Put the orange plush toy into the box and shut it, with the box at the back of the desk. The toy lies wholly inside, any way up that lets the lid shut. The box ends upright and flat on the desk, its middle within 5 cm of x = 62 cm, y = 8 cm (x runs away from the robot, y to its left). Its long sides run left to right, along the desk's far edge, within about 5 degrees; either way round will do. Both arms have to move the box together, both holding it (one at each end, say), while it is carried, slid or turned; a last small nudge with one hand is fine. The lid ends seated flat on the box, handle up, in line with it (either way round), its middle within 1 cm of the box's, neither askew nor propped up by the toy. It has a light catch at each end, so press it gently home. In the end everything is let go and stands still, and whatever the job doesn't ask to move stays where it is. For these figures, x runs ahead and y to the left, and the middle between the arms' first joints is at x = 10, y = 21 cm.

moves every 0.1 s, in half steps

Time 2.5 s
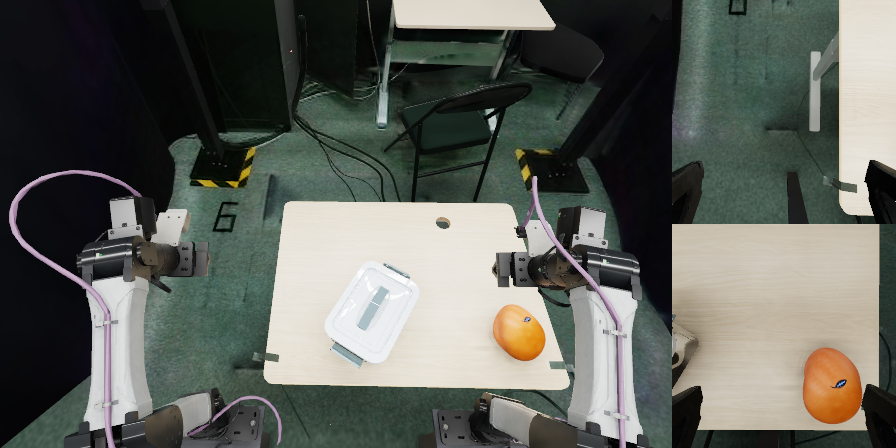C555 R595670334502589545600499499090 L417667338500587550600500501090

R506514499494500498500 L530508498500504500460
R511528495489498495500 L558516495497510501460
R515540495483498493500 L582520492497512501473
R512534496486498493500 L556510491500506500494
R514532497486496493500 L550508493500502500500
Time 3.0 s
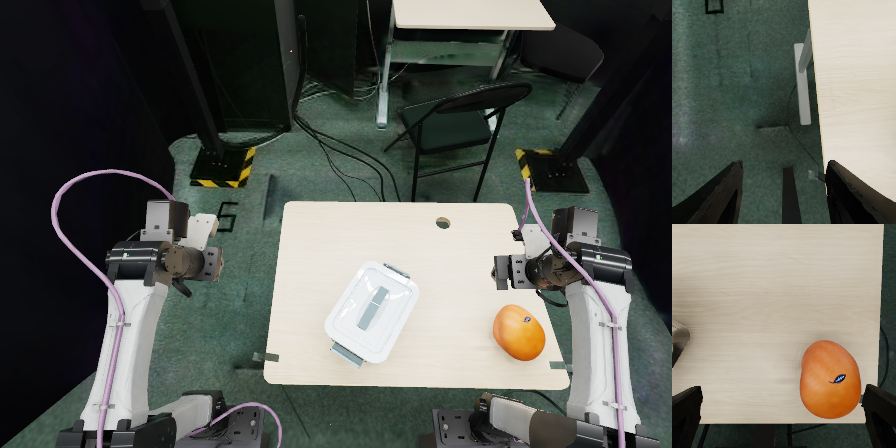C555 R596674334503592540600497500090 L429670338505588547599499490046

R513532494486496493500 L555510493500502500500
R516536494482496491500 L575516492499506502500
R513530494486498493500 L555512493
R515532495486496493500 L549510494499500502500
R514534493484496492500 L553512496499500502500
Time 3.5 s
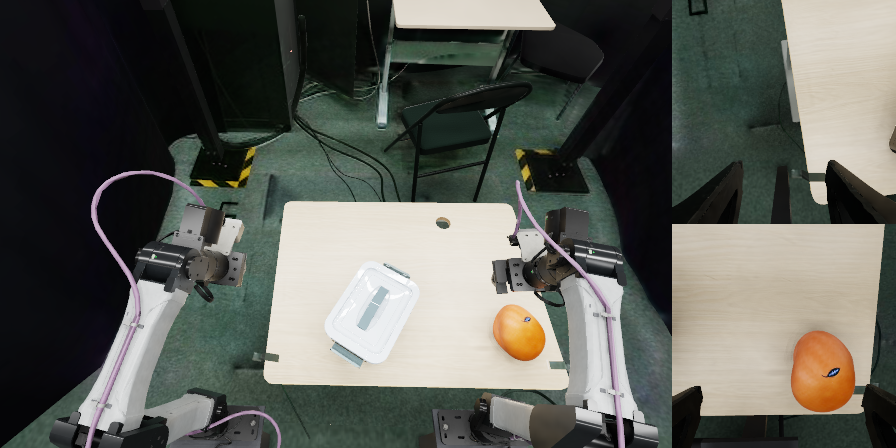C555 R598680333506595532600493501090 L443673336508589546599500483045

R517540492482496491500 L573518495499504502500
R515532495486498493500 L554518497
R515532495486496493500 L550522500496500502500
R517532497485496490500 L557522501498500503500
R519540496482496491500 L573524498498504503500
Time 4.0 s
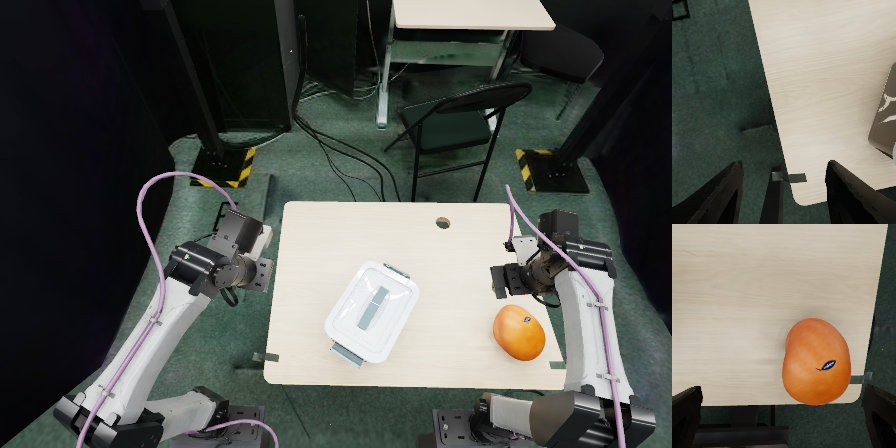C555 R600685331509597523599490503090 L455675335511589544597500477045

R516532498486496493500 L556520499
R517530499487496491500 L550520500496500502500
R518532498487496491500 L555520500498502503500
R519538496483496489500 L572524500498506503500
R516532498486496493500 L557514501
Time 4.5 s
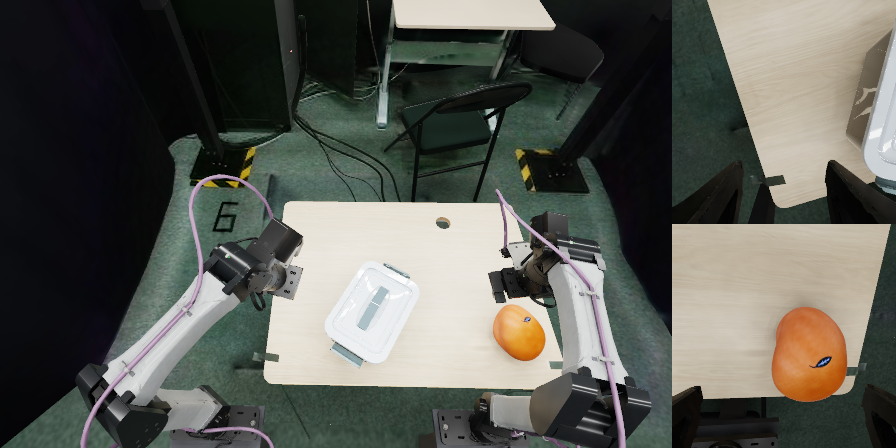C555 R603693330514598513599486506090 L471681333513591539595500467045

R516532498487496491500 L557508504500502500500
R517532497487496491500 L562504505502502501500
R519540493482496491500 L579508504502506501500
R517530497486498493500 L561508502
R517532497486496493500 L557508504500504500500
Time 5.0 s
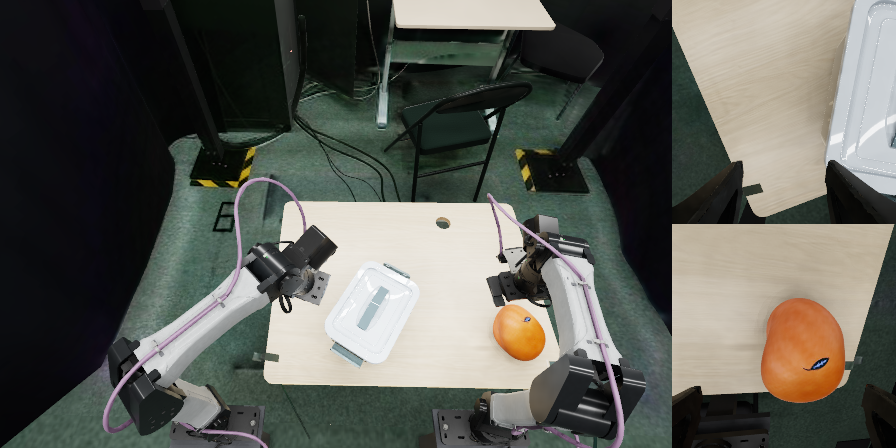C555 R605699330517598505598482508090 L484685332515592536592500461045

R517532497484496492500 L563506503502504501500
R519540493482496491500 L579508504502508501500
R514532493484496492500 L564508501500506500500
R514530493486496493500 L559510501500506500500
R516526494486496493500 L564508501500506500500
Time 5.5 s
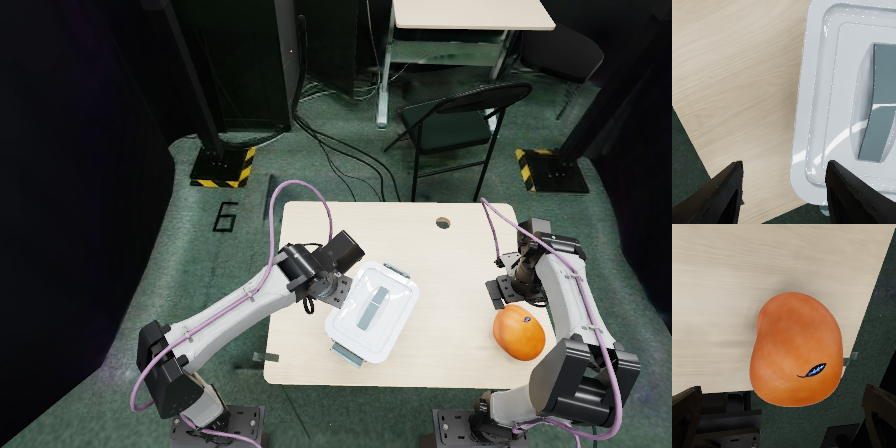C555 R608704329521598497597479511090 L497688332517593534590500455045

R517532492484496492500 L579510500500508500500
R513528492486496493500 L565510500500508500500
R510524492487496494500 L553512499499506502500
R512518493489496495500 L543508500499504502500
R510518492489498495500 L549504499500504500500
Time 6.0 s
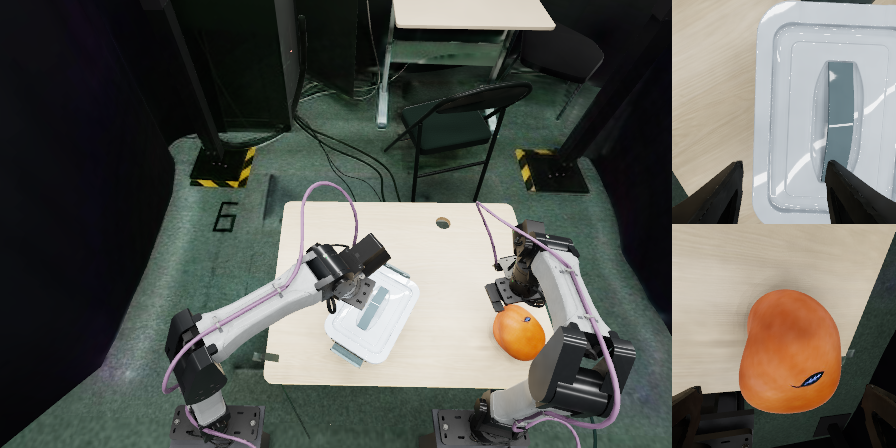C555 R610708329524597492596477513090 L509691332519593533587500450045

R508518491489498495500 L544508495497504501500
R506516492489498495500 L535510494496504502500
R507512493491498496500 L526506498
R506512492489498498500 L519504496
R504510493491498499500 L517506492498502503500
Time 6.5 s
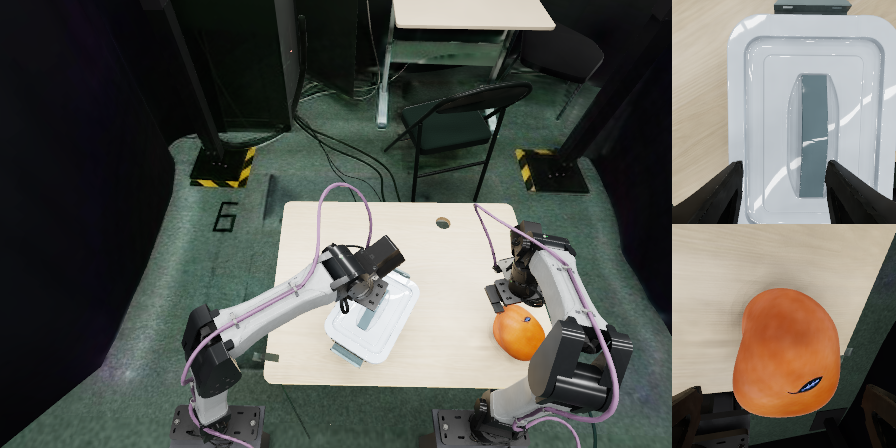C555 R611710328526596489596476513090 L515692332521592532585499448045

R504510491491498499500 L517506492
R504510491492498497500 L519508493497502505500
R504510491492498497500 L518508495
R504510491491498499500 L511508495
R503508492491498499500 L502506494
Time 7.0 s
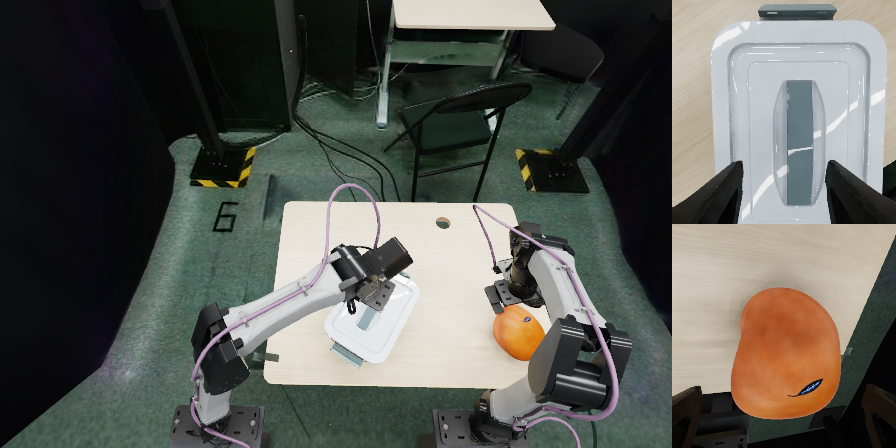C555 R611711328526596488596475514090 L519693331521593531584499446045

R503506492491498499500 L497504493
R503504492494498498500 L498504496
R503502492494498498500 L498504496
R502502494 L498502496
R501502496 L498504496
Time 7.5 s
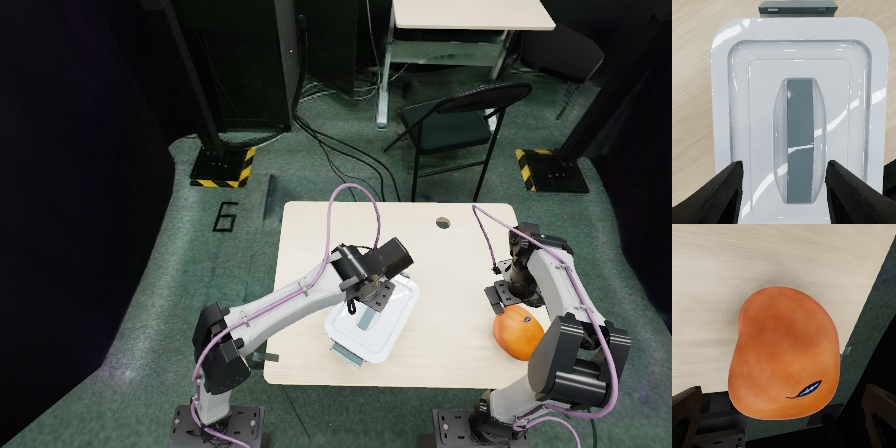C555 R612711328527595487596475515090 L519693331520593531584499446045

R501502496 L499504497
L499504497
hold
hold
hold
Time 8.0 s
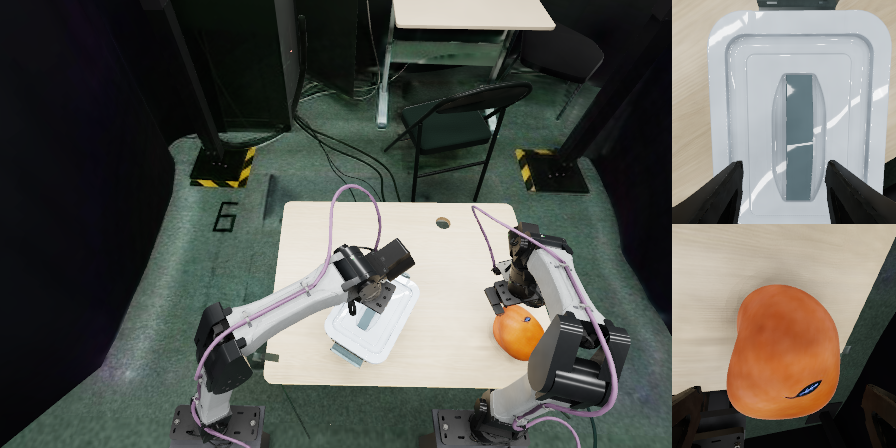C555 R612712328527595486596475515090 L519693331519594530585500447045

hold
hold
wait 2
R506518494 L507526497
R512534489 L514554490
R514534490 L512560489
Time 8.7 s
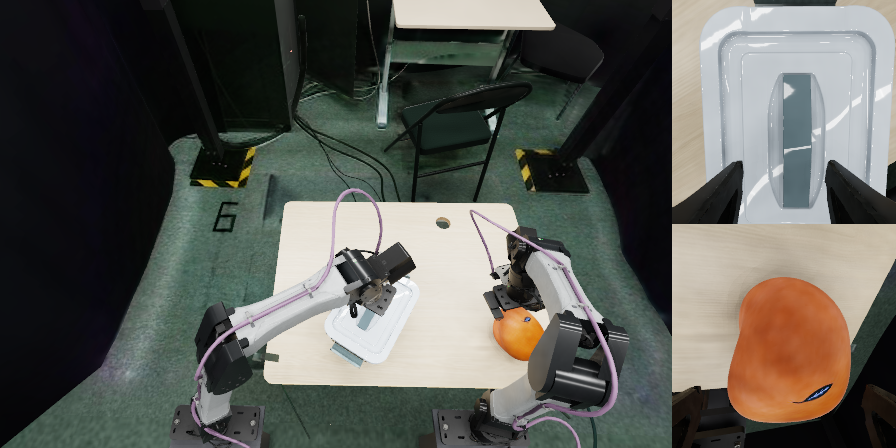C555 R611715325526595483596476517090 L519697329518594530584501446045

R518532498 L512562489
R520528506508502498500 L514550497502500494500
R517526507508502498500 L512544500502500494500
R516526508508500498500 L509536501
R515526510508500498500 L509528501503500495500
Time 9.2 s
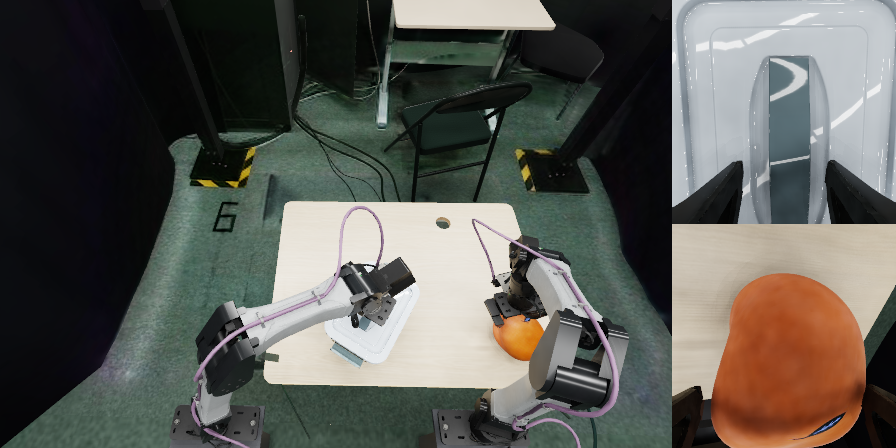C555 R614721323527595483596476516090 L521707328518594529584501446045

R513520509507500497500 L507520500
R510520507 L503518499
R508522506 L500514500
R507522504 L497514501
R507522504 L496514499
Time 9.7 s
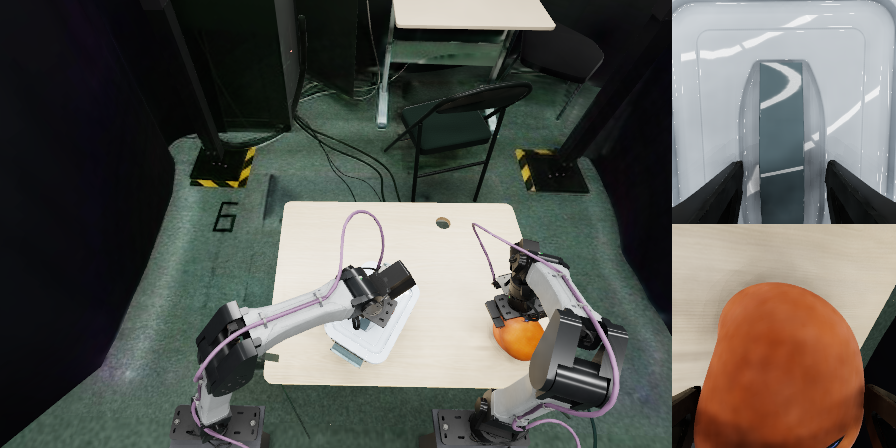C555 R615723324528595485595474516090 L522709328520593530584500446045

R506524502 L496510499
R506526499 L496510499
R504524498 L494510498
R505524496 L494510498
R503520495 L494508498
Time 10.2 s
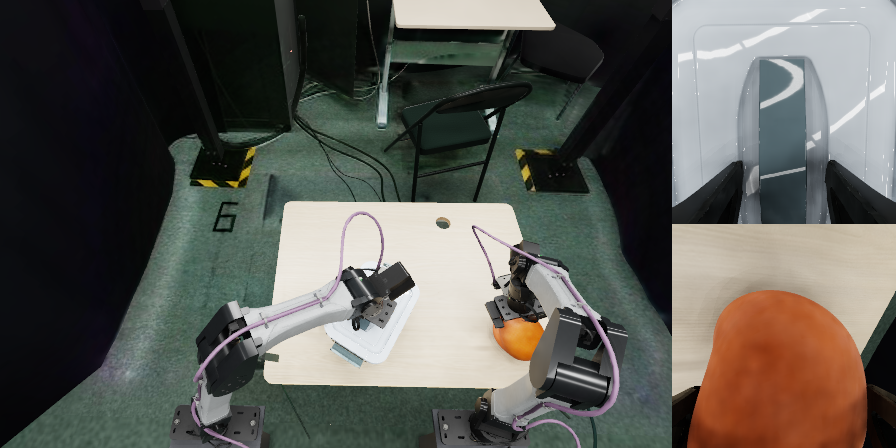C555 R616725324529595487595473516090 L522710328520593530584500446045

R503518495
R502516494
R500516493 L495500497
R500514493 L495500497
R500514493 L495500497
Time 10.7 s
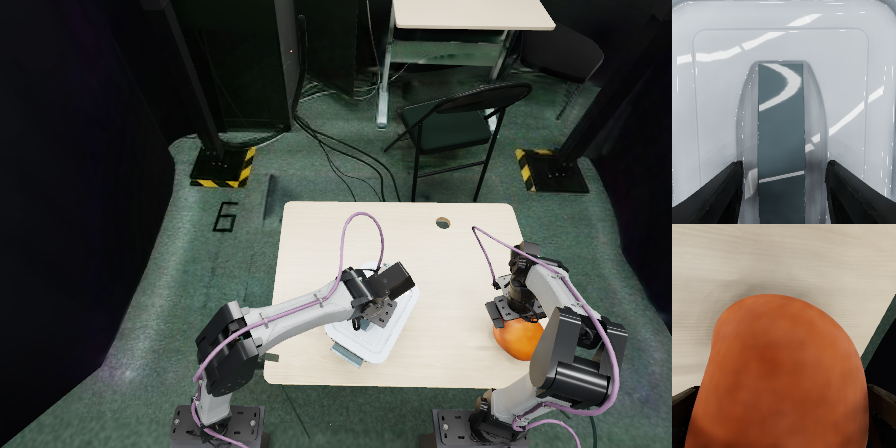C555 R617726325529595487595473516090 L522710329520593531584499446045

R500512493498502503460 L495500497499500502460
R497510493498502503460 L495500497499500502460
R496508495498502503460 L495500497499500502476
R496508495498502503460 L497500498497500501478
R496508495498502503460 L497500498497500501478
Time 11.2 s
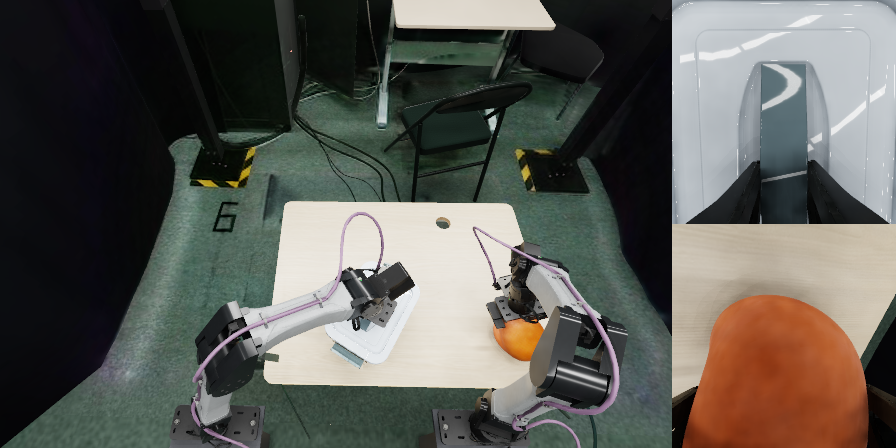C555 R617726325529595487595473516087 L522710329520593531584499446024

R496508495 L497500498497500501478
R496508495 L498500496
R497508493 L498500496
R496506495 L498500496
R496506495
R497508493
R497506493 L498500496
R496506495
R497508493
R497506493
R497508493
R496506495
R496506495
R497506493
R496484495 L498486499
R496462495 L500472500
R483434496501504506490 L502450501
R471410500507508504490 L508428506
R450382510517514504490 L516410513506500494490
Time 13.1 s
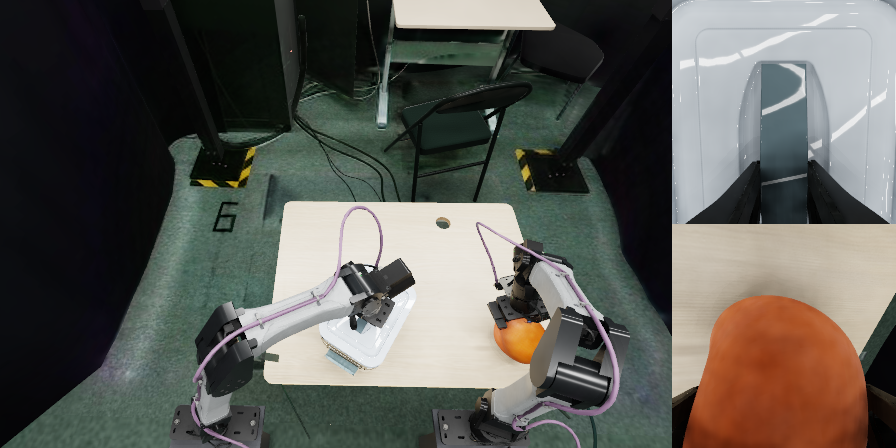C555 R615722323525595483596477514087 L519704326516595526584501446024

R433362518527520503490 L521402519511500491490
R425362515528520504490 L517422518510500492490
R428376508526522505490 L510446518508500496490
R433390499523524505490 L505460518507500497490
R452420497517520504490 L514474519508500496490
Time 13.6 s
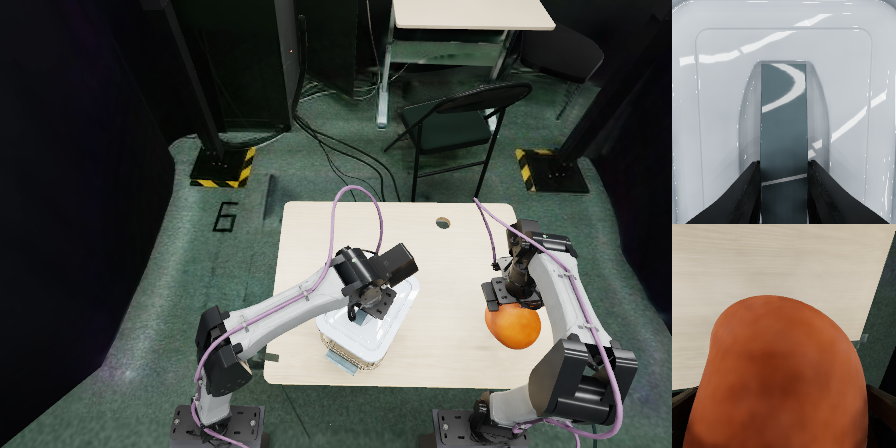C555 R605704326522597492597478504087 L518691325517595526584500446024

R452418500519520503490 L500482522510500492490
R448410502521520504490 L483488525511500491490
R440396508527520503490 L468486527511500491490
R453412505524516504490 L481470528514498485490
R454426496526516505490 L486460532518500480490
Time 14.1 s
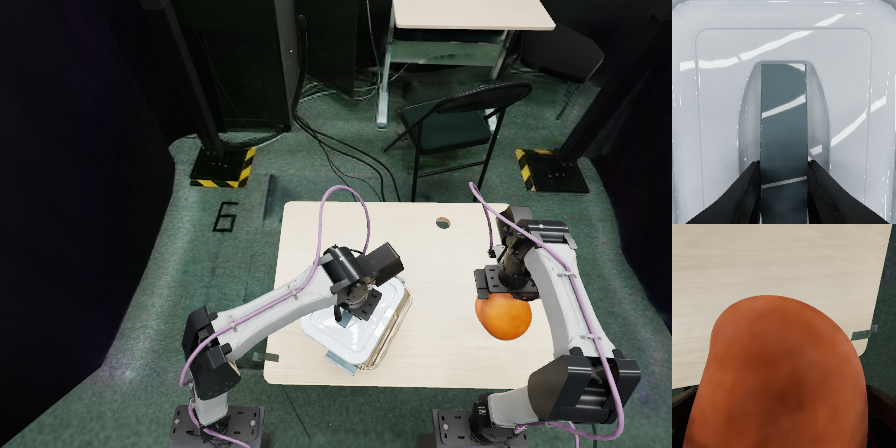C555 R595692327519598496598480493087 L509691324512597523584503446024

R452436492528516504490 L481468528516500479490
R445432497534516506490 L468480527514500483490
R438426503541516508490 L466480530517500482490
R429434506537522513490 L460478531518502480490
R415444509532524516490 L453478531518502480490
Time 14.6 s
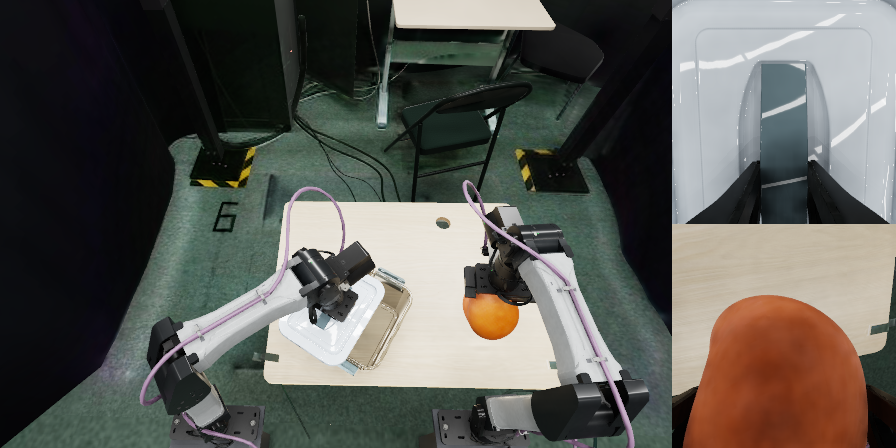C555 R585686326516598506597485484087 L495692323512597522585502447024

R409454512528524519490 L450478532519502482490
R405462514523526523490 L452478533518504483490
R404466516519526522490 L452480533518504483490
R400472518515528524490 L451484535518504483490
R427474516514522519490 L475484534519504486490
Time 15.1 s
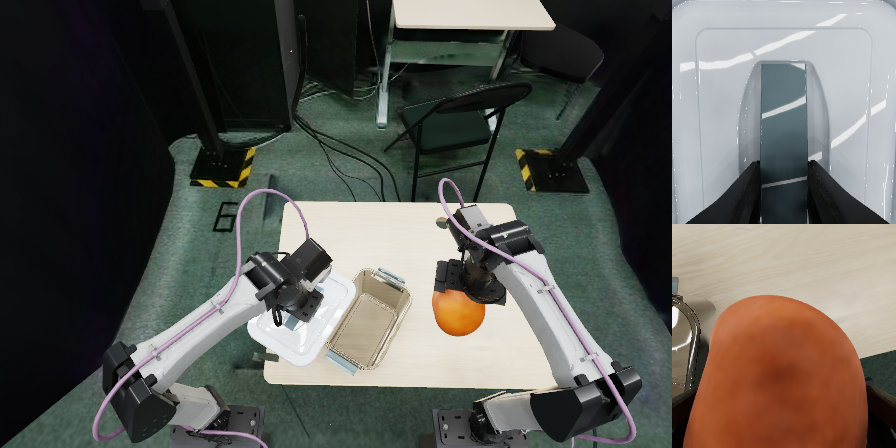C555 R567684327509599508596494474087 L478692323514596522586500449024

R427474516512522518490 L478482533519506486490
R420470519512522518490 L475482534519506486490
R401468523513522520490 L456488534518504488490
R420472517511518519490 L470484535519504489490
R422472516510520518490 L487480534519506489490
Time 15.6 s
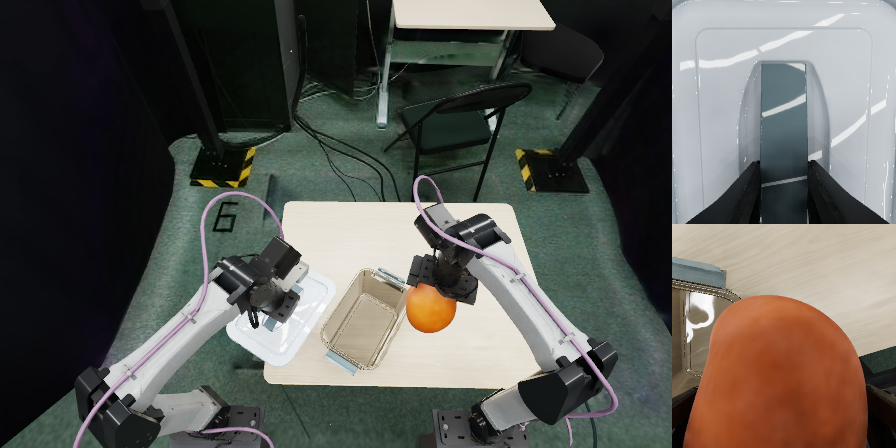C555 R554685329503600506593499464087 L468692323515596523586499448024

R417470517510522518490 L497484534518506490490
R400470518511522519490 L492488533517504489490
R420472512511518517490 L497486534518504490490
R428472510511518517490 L507482536518504490490
R434468514513518516490 L517480535518504490490
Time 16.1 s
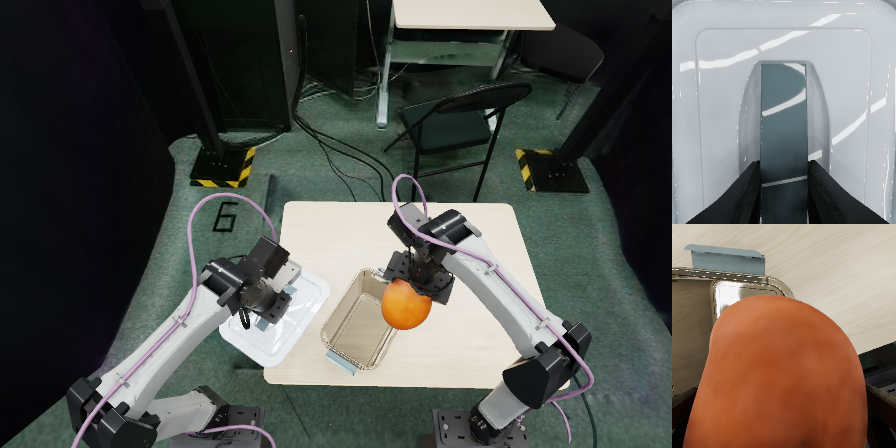C555 R542686330500600504590502456087 L464692323516596523585498447024

R432466515513516516490 L517482535517502492490
R435470512512512515490 L517482535517500492490
R445470511512512515490 L516482537517500492490
R455468511513510513490 L516482537517500492490
R458468509513508513490 L516484534515500491490
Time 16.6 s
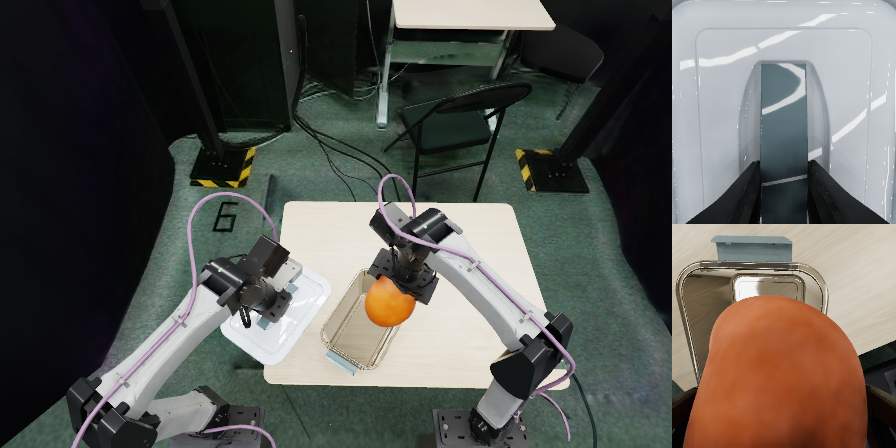C555 R534687331498600505587504450087 L465692324518595524584498446024

R461466508515506514490 L513486528514500493490
R461468508515506514490 L511488519511500495490
R460468510515504514490 L507492512507500497490
R460468510513504513490 L504496505
R465468510513504513490
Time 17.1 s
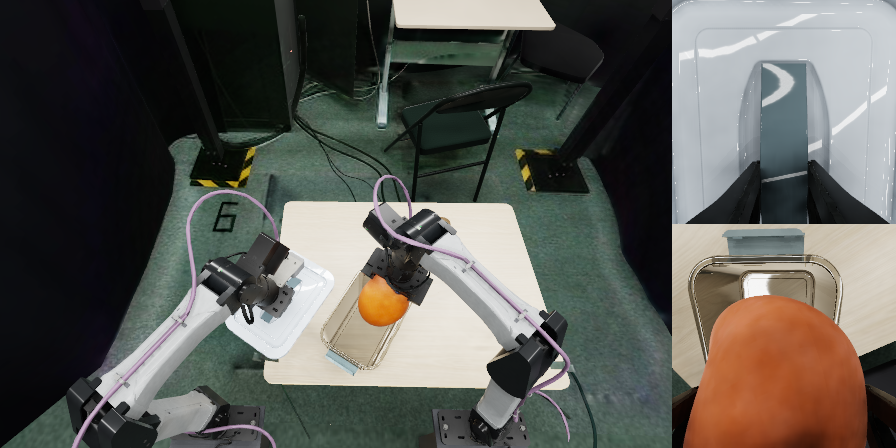C555 R530687332496600506585506447087 L467691327521593530584498446024

R470466509513502513490
R477466506513502513490
R477466506512500510490
R478466507512500510490
R480466506512500510490
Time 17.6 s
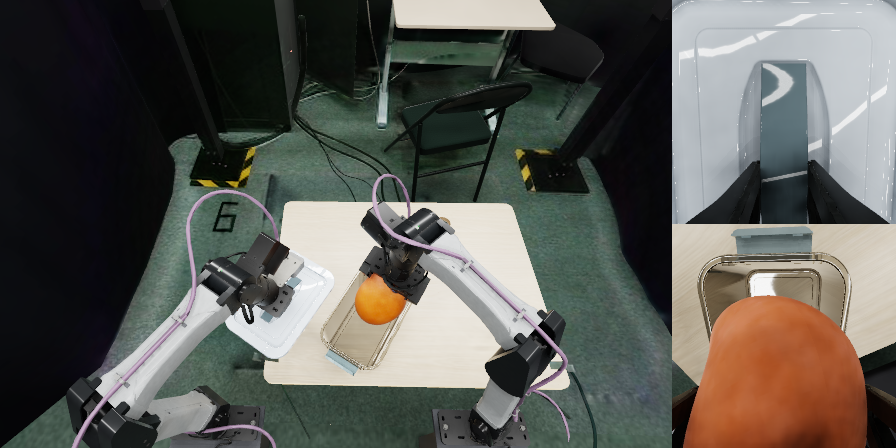C555 R528686332495600507584508447087 L467691327521593530584499446024

R483472503511500509490
R492482502508500506490
R496486502507500504490
R499486502505500503490
R502486501
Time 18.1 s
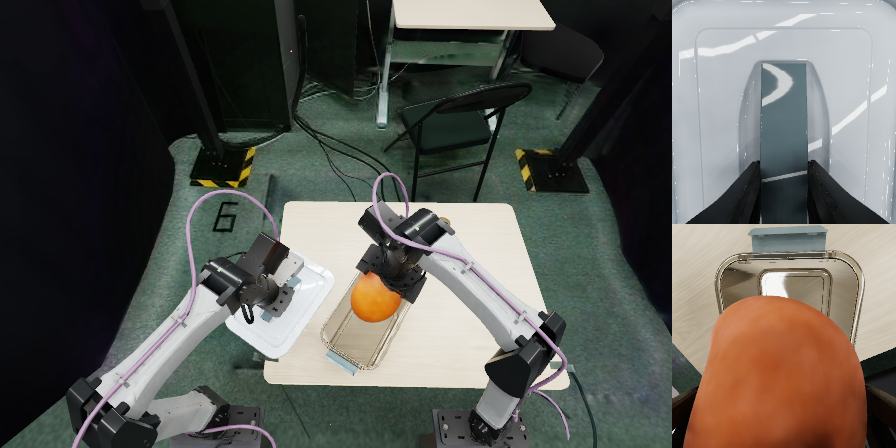C555 R526684333492599510584512447086 L467691327521593530584499446024

R503488499
R504492498
hold
hold
R502504501
R502504501
R502504501
R502504501
R502504501
R502504501
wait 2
R483516489495498497490
R466530475492496494490
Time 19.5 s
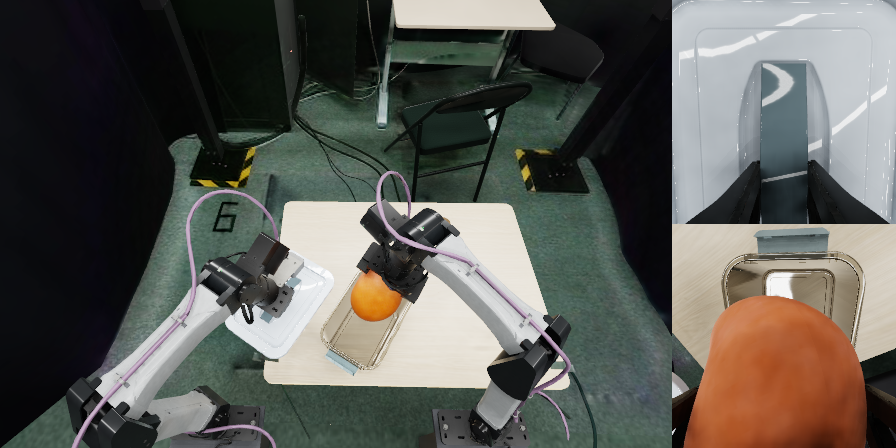C555 R525682332491599511584514448086 L467691327520593530584499446024

R465558477486496488490
R473586487480500482490
R489582498482504483490
R494590501484504485490
R498590503486502488490
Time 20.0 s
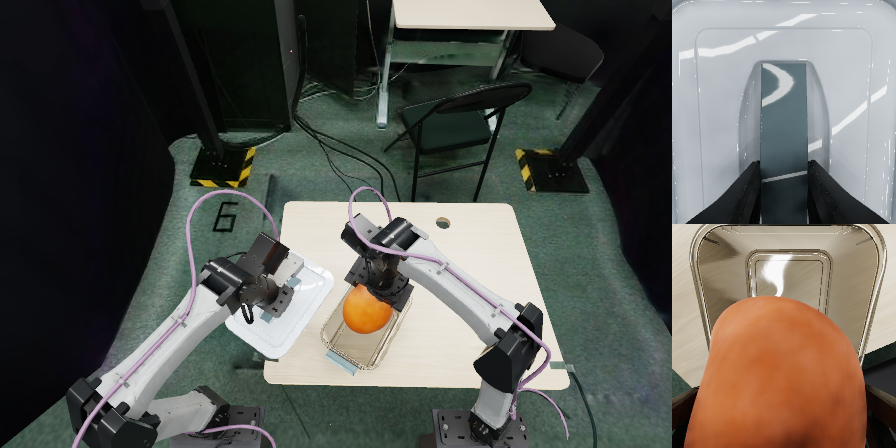C555 R521694329498600503586503449086 L467691327521593530584499446024

R499576502491502492490
R498584503493502493490
R496592502494502494490
R498596503
R495596504
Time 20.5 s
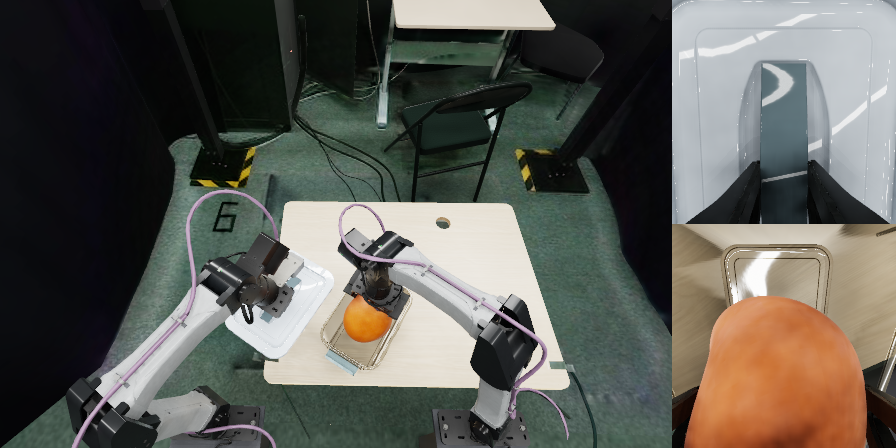C555 R522707329502600499586497449086 L467691327521593530584499446024

R494580506 L507504471
R494564506 L516510443
R495554504 L521518418498498499490
R499542502 L512526431494494501490
R502538497 L513532437492490504490
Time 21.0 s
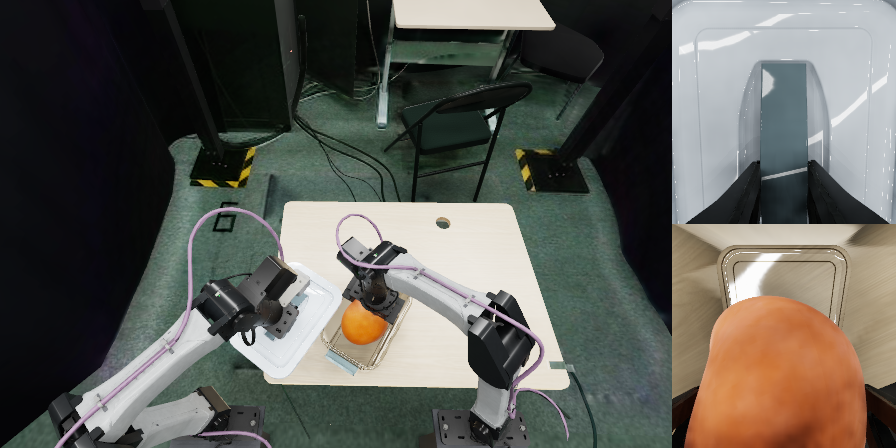C555 R521716330501600500586499448086 L471690316524592531582498443024

R503536495 L521536439494488506490
R506536494 L527540429496490507490
R507532493495502497490 L538540434497488505490
R507528493496502495490 L546538449497486505490
R508526491494500494490 L549538463498484506490
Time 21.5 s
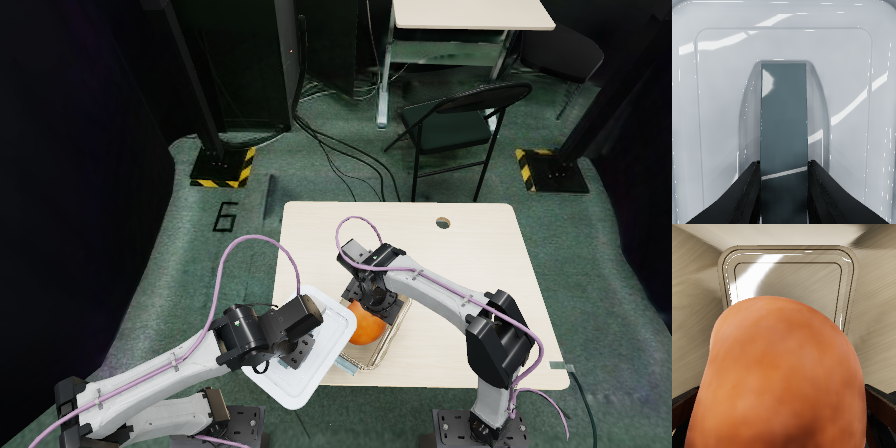C555 R520718330500600501586500448086 L480693302524593529582497442024

R507522493494502494490 L557542468498484506490
R508522491494500494490 L565538471501486506490
R508520491495500497490 L568530473503488502490
R507514493 L571528480504488501490
R502506497 L572528485504488498490
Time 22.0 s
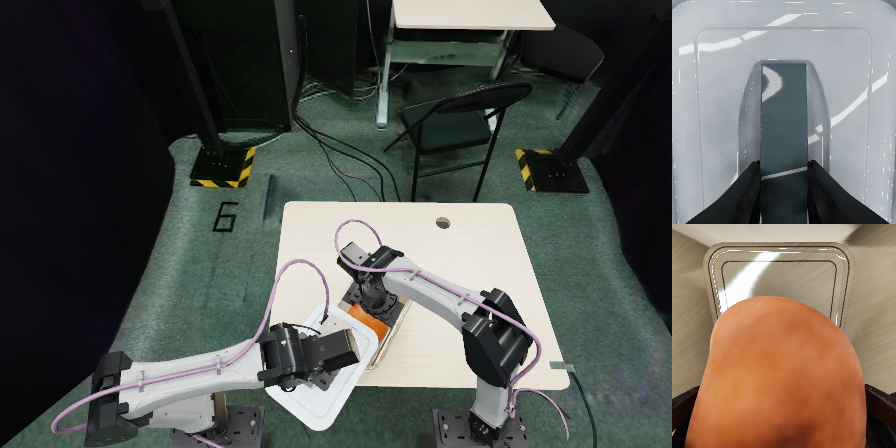C555 R521721329502600499585497448086 L493700294520594528583499444024

R500500500498500499514 L555532503504490498490
R500500500498500499505 L540536519504492501490
L523530527504492501490
L514528526505494503490
R499486502 L510524525504496505490
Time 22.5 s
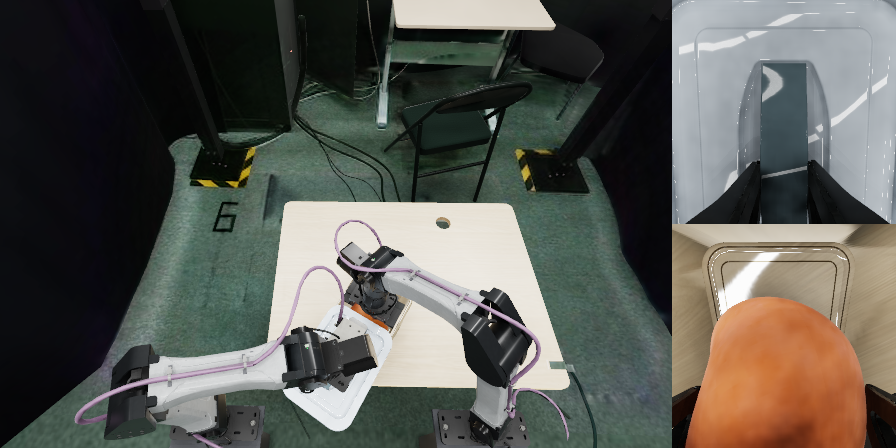C555 R521721329502600498585497448089 L500703295522593529584497446024

R497474501 L505520525504498505490
R497462501 L505518525503498507490
R500454500 L506514523503500507490
R501450498 L506514520503500507490
R503450495 L505514518503502507490
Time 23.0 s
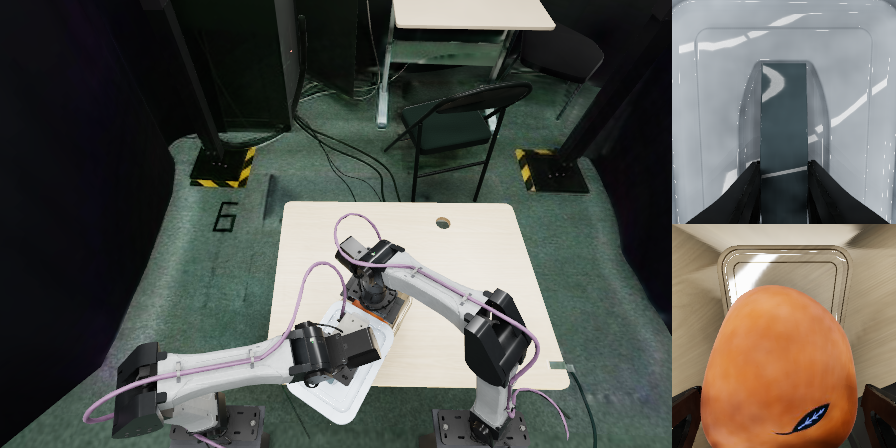C555 R520716330502600499585498448089 L501704298521593530585497448024

R506448494 L502514516501502506490
R506446494 L503514514501502506490
R508436498 L502514511
R512426500 L502514508
R510442499 L501514506
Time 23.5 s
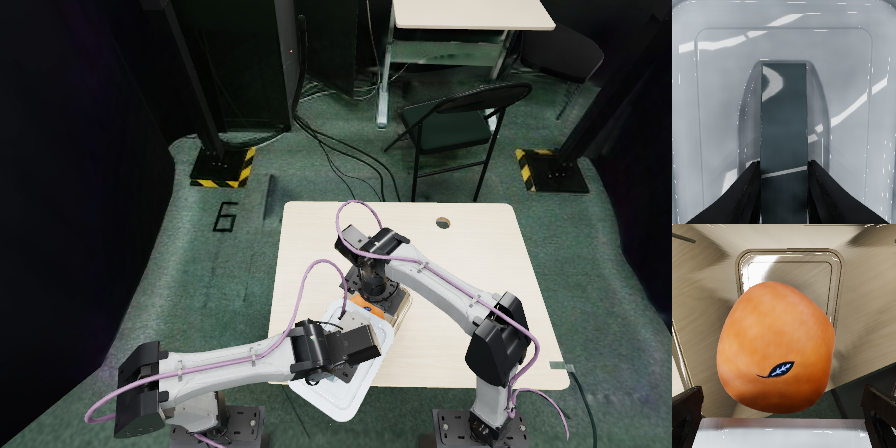C555 R520706331501600500586499448089 L502704299521593530585498448024

R518456505 L501514506
R527468510495500497500 L499512504
R527468518 L499508504
R524466518
R516476508
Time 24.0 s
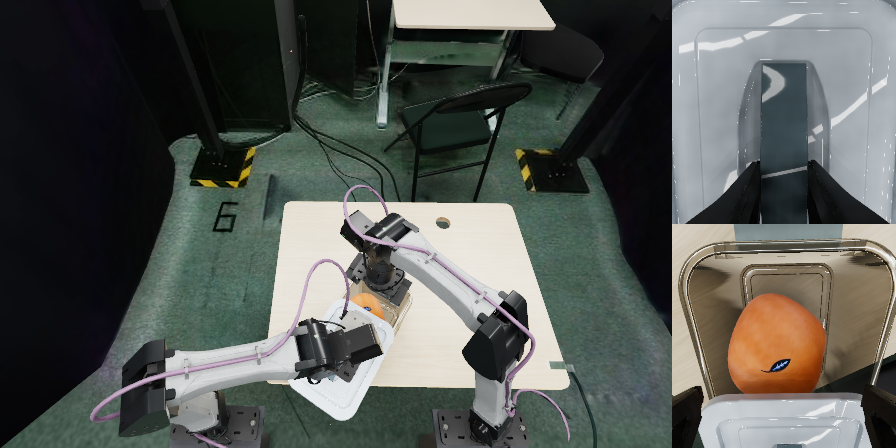C555 R522699335501600500585499447089 L502706300520593530585499447024

R514482504
R514486504
R512484510500496500500
R513482513
R513482513502498501500
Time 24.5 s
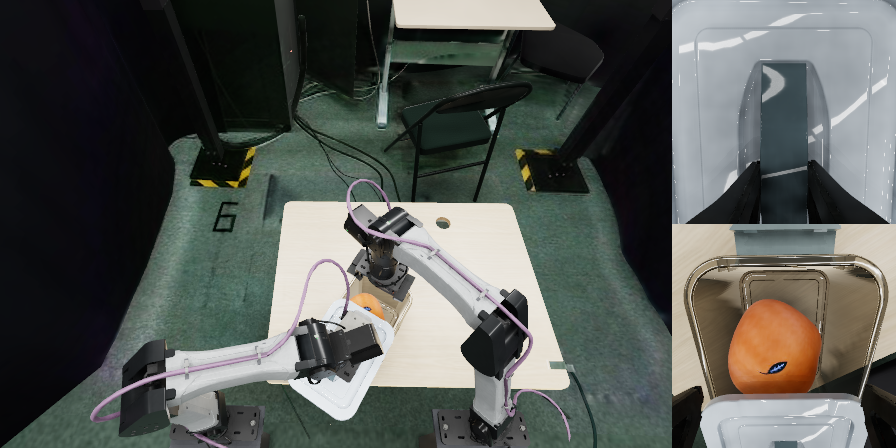C555 R524697336502600499585498447089 L502706300520593530585499447024

R513482513
R511486509
R508490506
R506492502
R503492502
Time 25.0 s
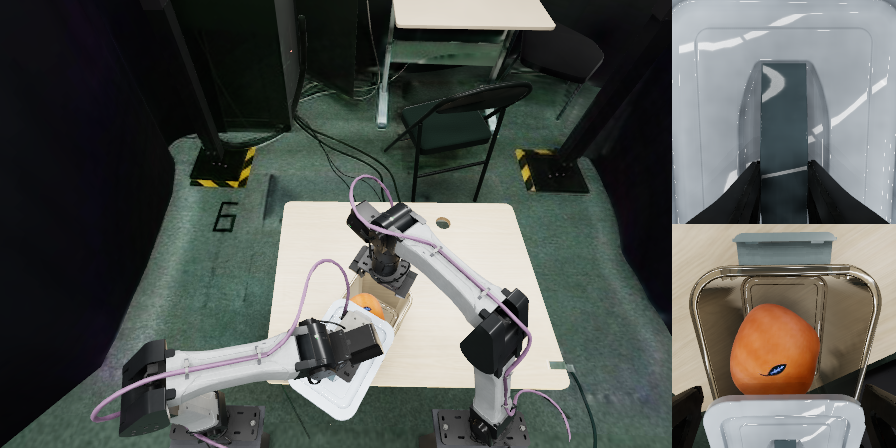C555 R525695338502600499585498447089 L502706300520593530585499447024

R503494502
R503496502
hold
hold
hold
